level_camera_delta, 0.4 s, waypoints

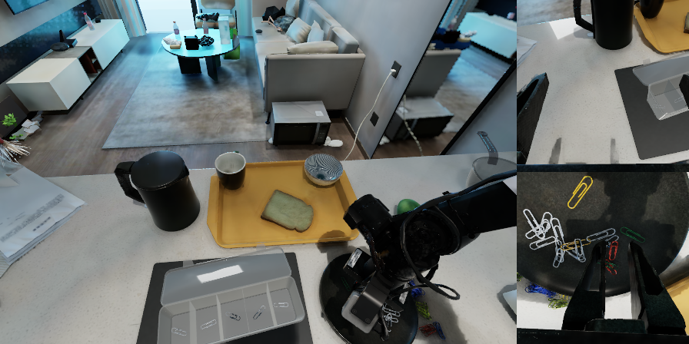R 211 500 140, -5 100 1, -75 -5 66, 16. L -285 288 -23, 7 26 96, 99 8 -9, 101. Camera 573, 0 74 68, 100 0 0

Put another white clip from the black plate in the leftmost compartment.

R550530504500488492499 L500504500500500500500
